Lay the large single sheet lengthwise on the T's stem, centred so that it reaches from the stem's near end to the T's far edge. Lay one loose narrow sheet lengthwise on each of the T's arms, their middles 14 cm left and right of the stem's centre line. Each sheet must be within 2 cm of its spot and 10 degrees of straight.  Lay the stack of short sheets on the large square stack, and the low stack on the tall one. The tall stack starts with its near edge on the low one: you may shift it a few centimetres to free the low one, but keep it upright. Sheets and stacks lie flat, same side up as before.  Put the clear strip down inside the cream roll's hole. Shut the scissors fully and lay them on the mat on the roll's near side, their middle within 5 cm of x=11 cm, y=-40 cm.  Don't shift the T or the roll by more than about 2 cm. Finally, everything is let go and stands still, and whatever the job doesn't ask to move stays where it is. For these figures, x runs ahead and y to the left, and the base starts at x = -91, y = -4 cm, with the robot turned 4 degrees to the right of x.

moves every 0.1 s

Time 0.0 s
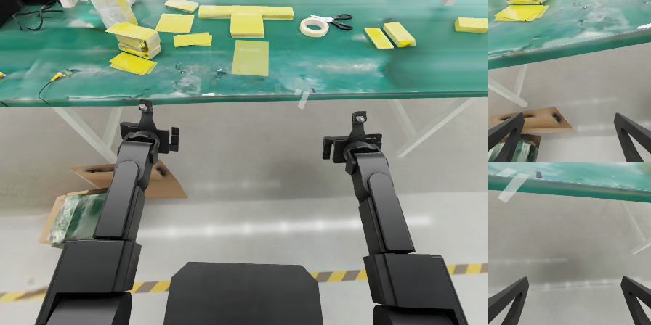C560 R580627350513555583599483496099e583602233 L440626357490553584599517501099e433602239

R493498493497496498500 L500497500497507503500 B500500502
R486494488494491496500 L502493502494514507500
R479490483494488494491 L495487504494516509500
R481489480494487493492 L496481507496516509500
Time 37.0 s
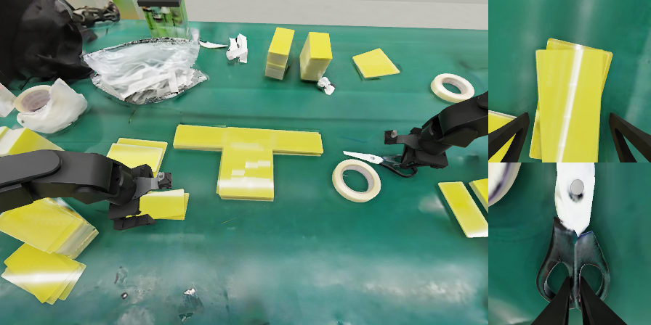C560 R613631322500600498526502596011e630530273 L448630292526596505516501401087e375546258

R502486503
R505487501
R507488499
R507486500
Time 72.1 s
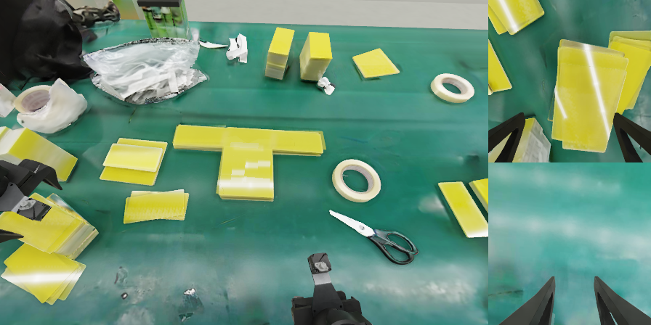C560 R532623244497594534599499513041e594595186 L402608281502600500467501405097e365516235

L494496490
L497496490
L497497490500502501500
L495497490
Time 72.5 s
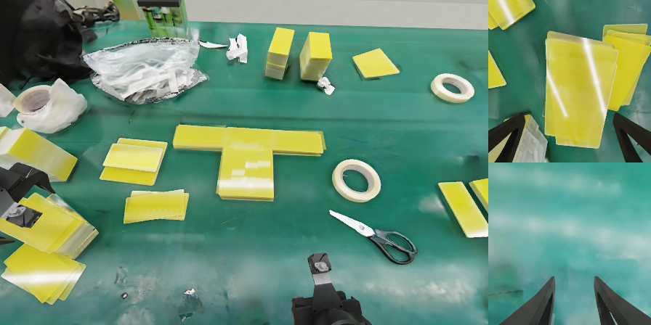C560 R532623244497594534599499513041e594595186 L399608278501600501466501406097e365513233

L496497490500502501500
L498496492
L500496495
L502496496
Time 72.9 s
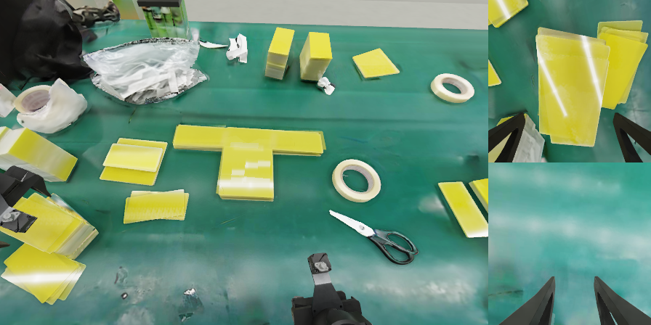C560 R532623244497594534599499513041e594595186 L398608277501600501466501406097e365512232

L501497497
L501497497
L501497497
L501497497
L500498498
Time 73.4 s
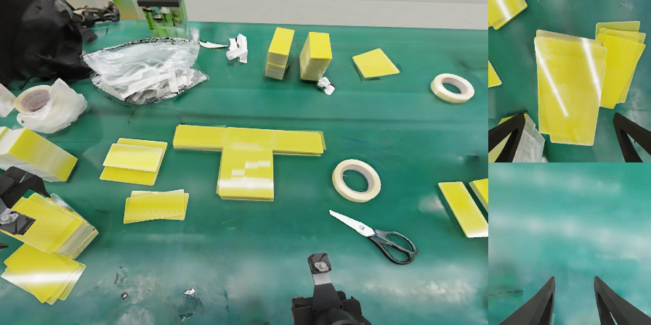C560 R532623244497594534599499513041e594595186 L398607276501600501465501406097e365512231

hold
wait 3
L501509499500501500500
L501518498
L503524495
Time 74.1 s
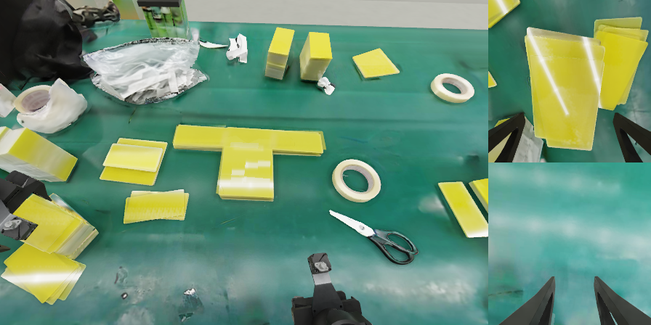C560 R532623244497594534599499513041e594595186 L398611275500600502464501407097e365512232

L502525499
L501518502
L497515503
L497515504
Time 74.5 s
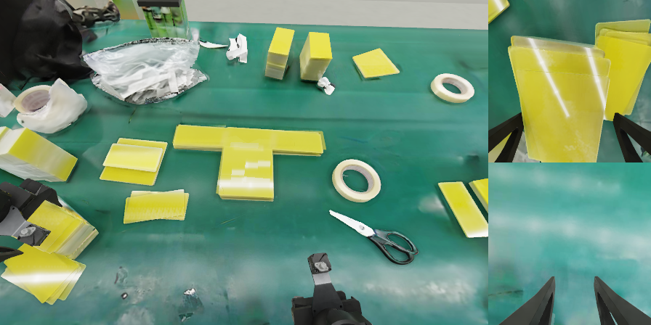C560 R532623244497594534599499513041e594595186 L399617275500600501463501407097e365515234

L498516503
L499513503
L497507504
L497504503
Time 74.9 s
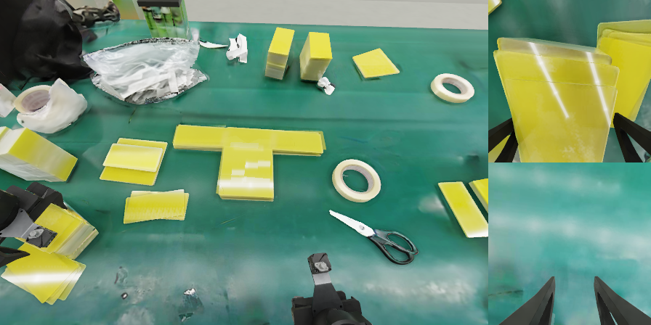C560 R532623244497594534599499513041e594595186 L399620274501600501463501407097e365517236

L497503504500500501460
L497503504500500501460
L499503504500499500466
L498503502499499500480
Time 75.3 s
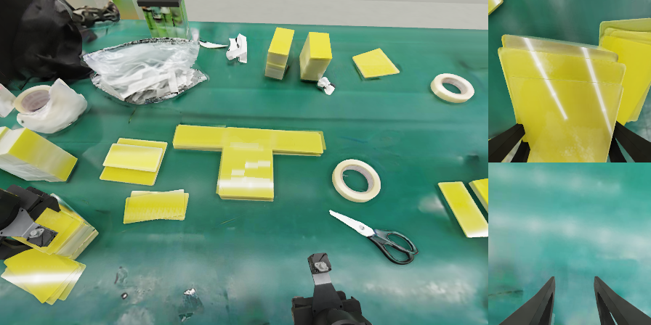C560 R532623244497594534599499513041e594595186 L399620275501600502463502407071e365517236

L498503502499499500480
L497503503499499501480
L499496504
L500489506
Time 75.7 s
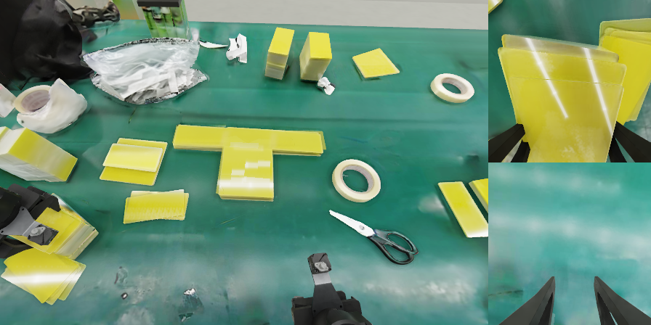C560 R532623244497594534599499513041e594595186 L399620275500600499463499407071e365518236

L500489505
L501492505
L499493506
L499493506
L499493506
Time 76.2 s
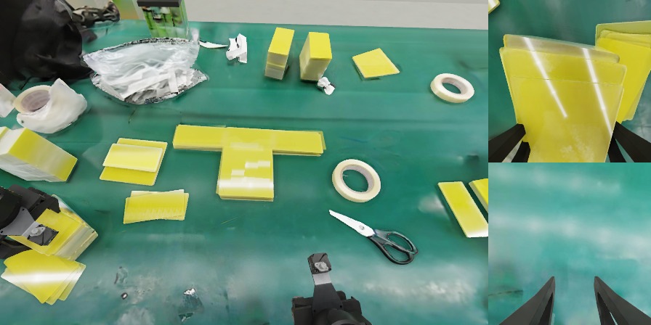C560 R532623244497594534599499513041e594595186 L399619274500600498463498407070e365518236

L499493506
L499494506
L499495505
L500496504
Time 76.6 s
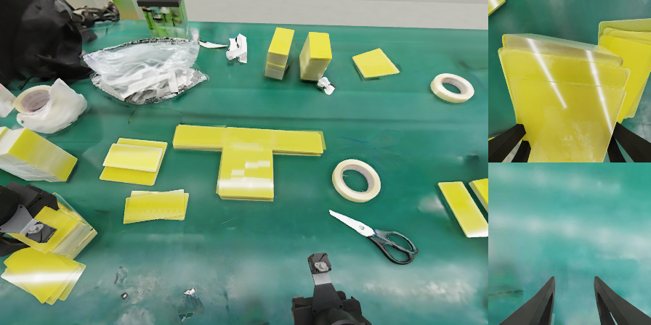C560 R532623244497594534599499513041e594595186 L399618275500600499463499407070e365518236

L501497502
L501498501
hold
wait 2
L503499508
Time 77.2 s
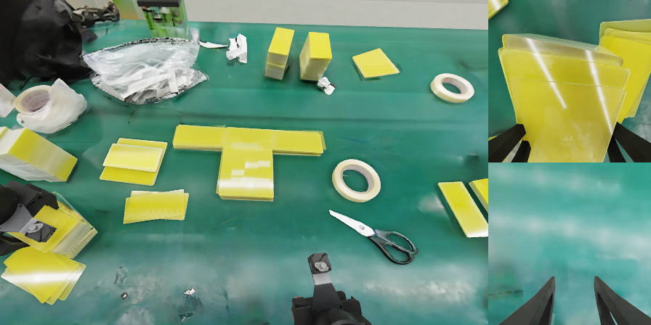C560 R532623244497594534599499513041e594595186 L399618276500600499463499407070e365518236

L505498515
L505500516
L504503518
L503504515
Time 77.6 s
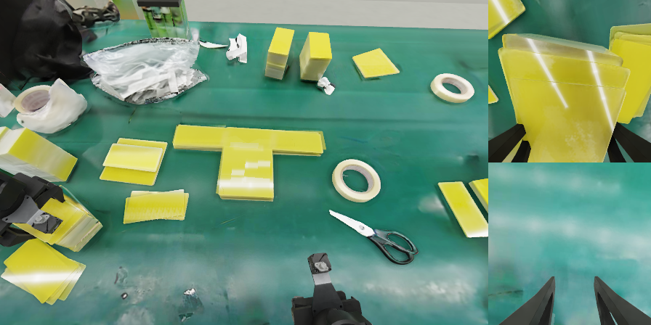C560 R532623244497594534599499513041e594595186 L402617279501600499462499408070e365520238

L500503514
L499505512
L499507508
L499509504
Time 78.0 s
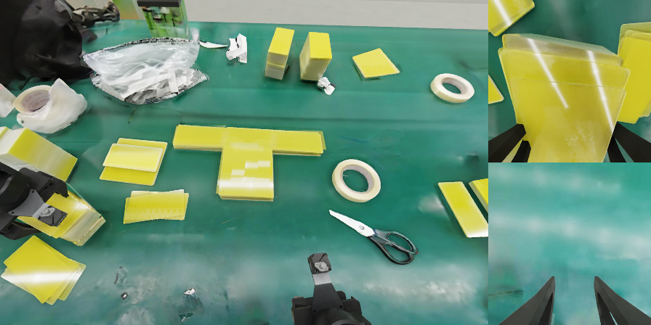C560 R532623244497594534599499513041e594595186 L402617282501600500462500407070e365522240

L498510503
L498512501
L498514499
L499514497
